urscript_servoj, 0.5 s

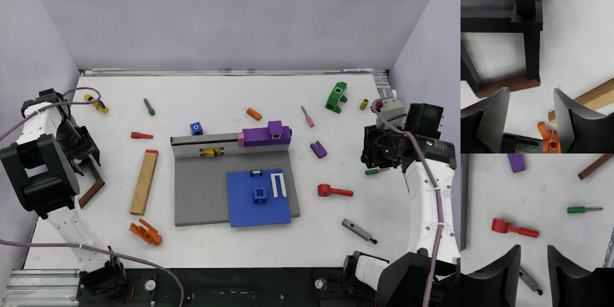R joints -16 67 64 -51 -18 -22, 278 -349 200, 63 13 -77, 19 -98 -1, 30. L joints 22 114 90 -63 1 -12, 329 428 70, 5 -1 -100, 56 -83 3, 50. Camera -168 9 954, 52 0 -86, -1 -100 0
servoj([-0.2833, 1.1693, 1.1205, -0.8929, -0.3107, -0.3844]) # right
rq_move(170) # right
servoj([0.3756, 1.9928, 1.5622, -1.1032, 0.0229, -0.2057]) # left
rq_move(111) # left

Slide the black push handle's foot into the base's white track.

rq_move(168) # right
servoj([0.3736, 2.0173, 1.5140, -1.0272, 0.0245, -0.2052]) # left
rq_move(147) # left
